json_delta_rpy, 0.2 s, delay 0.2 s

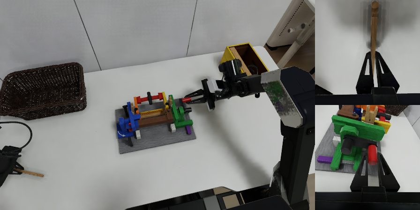R 383 -147 75, 8 96 -25, 97 -2 24, 15. L 272 454 21, 0 -1 -100, 91 -41 1, 7. Camera 43 44 671, 49 -11 -86, -22 -98 0

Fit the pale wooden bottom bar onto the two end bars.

{"right": {"grip": 0.00}, "left": {"position": {"x": -0.1, "y": 0.0, "z": 0.9}, "rotation": {"roll": 0.1, "pitch": -0.2, "yaw": 0.0}, "grip": 0.00}}
